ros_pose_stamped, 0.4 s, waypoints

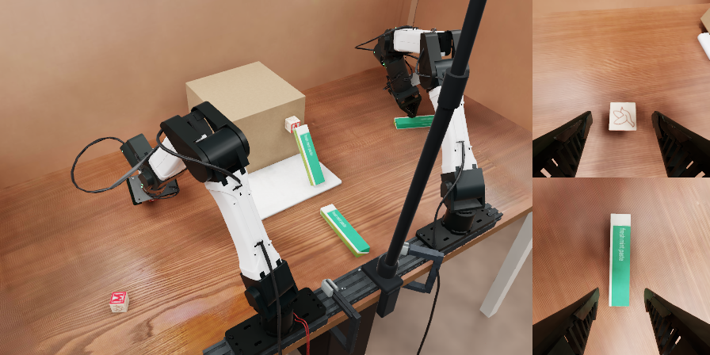R 397 -476 66, -18 -39 -90, -92 39 2, 60. L 491 320 36, 67 -10 -74, -13 -99 1, 68. Camera -428 527 844, 65 -39 -65, -52 -86 -1
right_pose: {position: {x: 0.3973, y: -0.4755, z: 0.0665}, orientation: {x: 0.539, y: -0.813, z: 0.113, w: 0.186}}
right_gripper: {position: 0.0600}
left_pose: {position: {x: 0.4913, y: 0.3204, z: 0.0359}, orientation: {x: 0.930, y: -0.058, z: 0.362, w: 0.029}}
left_gripper: {position: 0.0682}

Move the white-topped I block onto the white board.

right_pose: {position: {x: 0.3971, y: -0.4756, z: 0.0665}, orientation: {x: 0.539, y: -0.813, z: 0.114, w: 0.186}}
right_gripper: {position: 0.0599}
left_pose: {position: {x: 0.4976, y: 0.3199, z: 0.0218}, orientation: {x: 0.927, y: -0.061, z: 0.369, w: 0.028}}
left_gripper: {position: 0.0683}
